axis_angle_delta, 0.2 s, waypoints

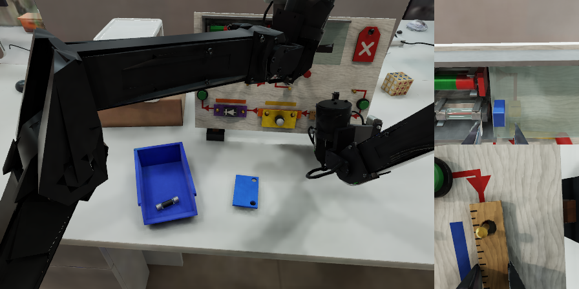R 521 -220 89, 92 -29 -25, -26 0 -97, 21. L 518 -66 270, 97 -3 -25, -3 -100 0, 26. Camera -30 33 483, 74 3 -67, 5 -100 1

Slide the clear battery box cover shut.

right position: -0.4 0.1 0.5; rotation: 1.00 -0.03 -0.02 0.1; gripper: 1.1
left position: 1.9 -0.1 -0.5; rotation: -0.42 0.87 0.25 0.3
